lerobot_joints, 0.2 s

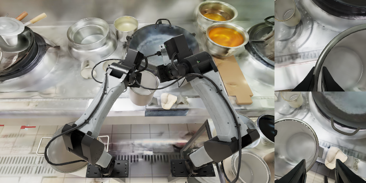R joints 25 88 111 -76 2 6, 327 -61 341, 56 23 -80, 33 -94 -3, 43. L joints -26 88 94 -65 -15 -12, 352 86 268, 56 0 -83, -14 -99 -10, 10. Camera -111 40 859, 56 2 -83, -1 -100 -3
{"right_j1.pos": 25.2, "right_j2.pos": 88.3, "right_j3.pos": 111.5, "right_j4.pos": -76.2, "right_j5.pos": 1.8, "right_j6.pos": 5.8, "right_grip.pos": 44, "left_j1.pos": -25.7, "left_j2.pos": 87.9, "left_j3.pos": 94.0, "left_j4.pos": -64.7, "left_j5.pos": -14.5, "left_j6.pos": -12.2, "left_grip.pos": 10}

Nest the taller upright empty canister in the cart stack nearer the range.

{"right_j1.pos": 25.4, "right_j2.pos": 88.9, "right_j3.pos": 114.1, "right_j4.pos": -77.3, "right_j5.pos": 3.1, "right_j6.pos": 7.5, "right_grip.pos": 45, "left_j1.pos": -26.6, "left_j2.pos": 88.2, "left_j3.pos": 96.1, "left_j4.pos": -63.9, "left_j5.pos": -14.8, "left_j6.pos": -13.2, "left_grip.pos": 0}
